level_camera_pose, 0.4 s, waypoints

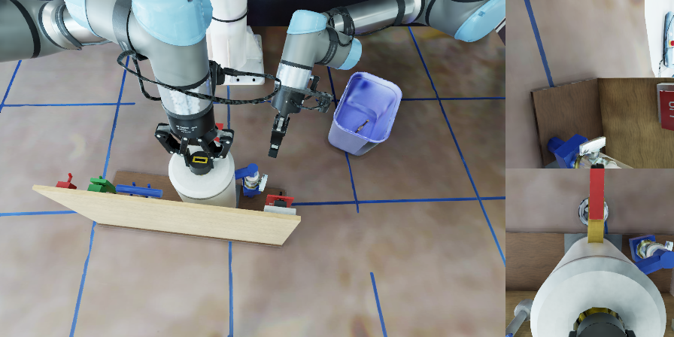R -88 506 250, -1 99 -15, 100 -1 -9, 46. L 77 627 338, -19 74 -64, -21 -67 -71, 0. Camera 817, 3 91 42, 100 -4 0
R478626313499599485600499491046 L519657335481574436479433429000

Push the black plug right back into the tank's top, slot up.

R478627314499599487600499491006
